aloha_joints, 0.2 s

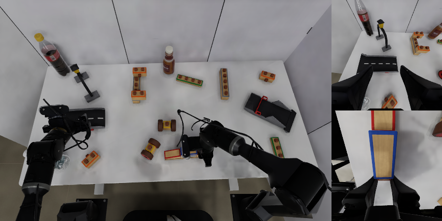R joints 40 90 -53 -3 58 -52, 204 -137 38, -2 -1 -100, 100 5 -2, 31. L joints 5 57 -44 2 33 -3, 300 330 182, 73 6 -69, 8 -100 -1, 68. Camera 2 13 852, 43 -1 -90, -2 -100 0
[0.082, 0.987, -0.771, 0.035, 0.582, -0.058, 0.68, 0.697, 1.578, -0.931, -0.050, 1.010, -0.900, 0.31]

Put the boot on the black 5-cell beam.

[0.082, 0.987, -0.771, 0.035, 0.582, -0.058, 0.68, 0.697, 1.555, -0.951, -0.049, 1.028, -0.911, 0.19]
